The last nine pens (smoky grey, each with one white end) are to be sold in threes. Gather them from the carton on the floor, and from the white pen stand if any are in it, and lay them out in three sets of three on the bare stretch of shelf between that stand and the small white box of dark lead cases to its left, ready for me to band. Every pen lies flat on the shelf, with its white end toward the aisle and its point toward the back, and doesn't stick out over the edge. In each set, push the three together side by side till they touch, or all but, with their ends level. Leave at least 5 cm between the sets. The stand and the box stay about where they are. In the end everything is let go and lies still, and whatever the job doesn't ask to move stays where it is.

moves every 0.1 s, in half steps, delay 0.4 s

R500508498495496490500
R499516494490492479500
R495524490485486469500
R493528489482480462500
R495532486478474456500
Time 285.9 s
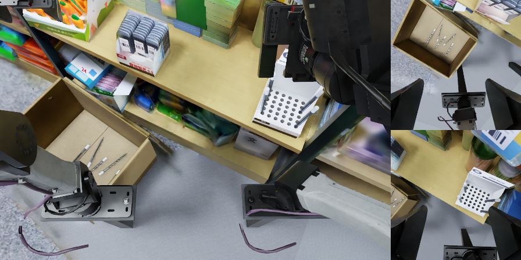C567 R539594330498554584600499503087 L426597350501589545600497503087

R494532484475470452500
R492536483471464451500
R488540481467460449500
R490540483465460447490
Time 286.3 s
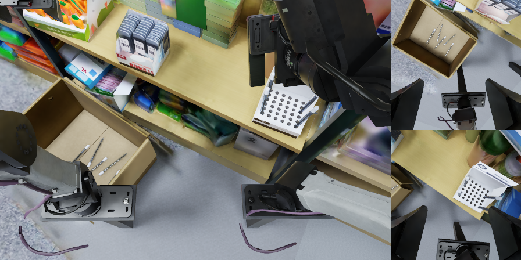C567 R535598329496561579598489513087 L426597350501589545600497503087

R490538483465458447490
R493536487465458447485
R497536486465458447491
R499534486465458447485
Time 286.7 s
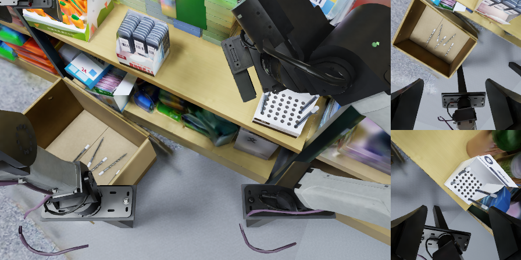C567 R532606328500573568590470533085 L426597350501589545600497503087

R499534488464458445490
R499534488464458443485
R499532488462458443490
R503530490462458443485
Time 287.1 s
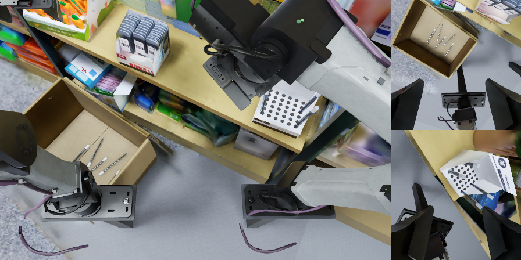C567 R528614328509584554571457555067 L426597350501589545600497503087

R505530489462460441490
R507528491462460439489
R509526493462458437494
R514522499463458435500
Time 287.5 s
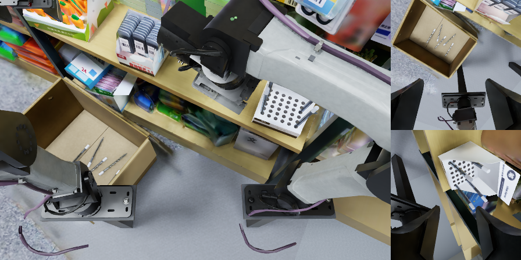C567 R525622328522588542547453575049 L426597350501589545600497503087

R518516502465456433500
R522516502463456431500
R524514502463456429500
R528514503461456428500
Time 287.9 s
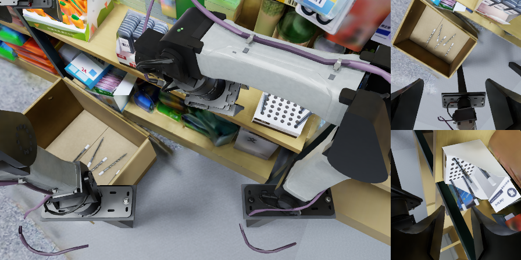C567 R522631328537587532520459589037 L426597350501589545600497503087

R531512505461456428500
R533514511463458433500
R536514515466460437500
R546514522470464443500
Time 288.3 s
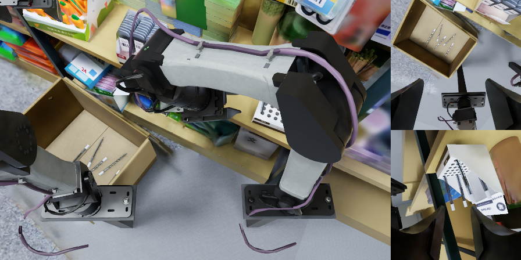C567 R520638329552581527494472596037 L426597350501589545600497503087

R553514527475466448500
R555508529480474458500
R555502529485480465500
R544492518487488471500
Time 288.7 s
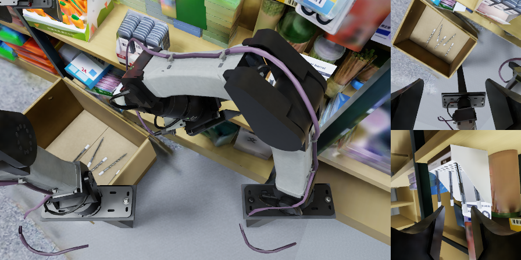C567 R522645330565572525474491596037 L426597350501589545600497503087

R534486503487492473500
R524480500490492477500
R522480498492492477500
R522480498492492477500
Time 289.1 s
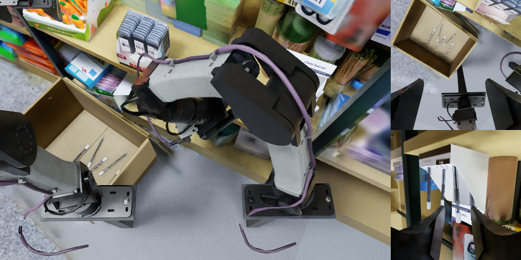C567 R527649333571566525465502593037 L426597350501589545600497503087

R524480498492494477500
R524480498492494477500
R524480498492494477500
R522480498492494477500
